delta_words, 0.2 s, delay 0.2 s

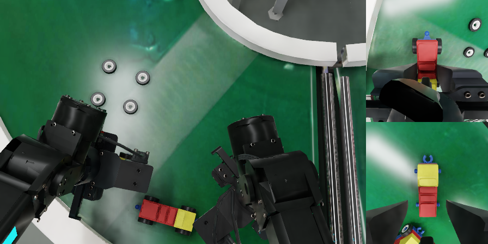R 105 683 45, 0 100 0, 61 0 -79, 54. L -136 687 102, 16 97 16, 25 -20 95, 31. Camera 750, 0 97 24, 100 0 0

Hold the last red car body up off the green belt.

R right 0 tipaway 0 open 1 L left 8 down 20 near 14 tipnear 9 ccw 2 tipleft 10 close 14
